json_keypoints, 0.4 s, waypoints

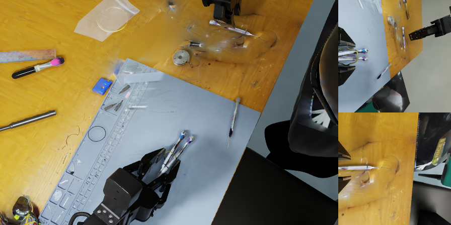R 351 -296 48, -23 -6 -97, -24 97 0, 24. L 293 11 27, -8 -93 -35, -100 9 0, 28. Camera 155 207 961, 19 -28 -94, -83 -56 0
{"right": {"points": [379.0, -288.8, 164.6, 356.6, -317.1, 48.0, 346.0, -274.2, 48.1]}, "left": {"points": [302.7, 123.3, 68.7, 268.8, 13.3, 27.2, 316.3, 9.1, 27.0]}}

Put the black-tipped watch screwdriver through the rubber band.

{"right": {"points": [377.2, -289.3, 136.2, 355.0, -318.4, 19.6, 343.8, -274.5, 19.6]}, "left": {"points": [302.8, 123.4, 68.5, 274.1, 12.9, 27.1, 311.1, 9.6, 26.9]}}
